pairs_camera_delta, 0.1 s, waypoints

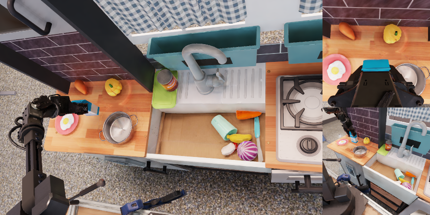R -237 5 757, 36 -4 93, 93 -3 -36, 42. Camera 838, -37 -29 -88

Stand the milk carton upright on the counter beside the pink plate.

position x=-21 y=+11 z=+21 rotation rx=+0.1 ry=-0.3 rz=-1.3 grip=-42
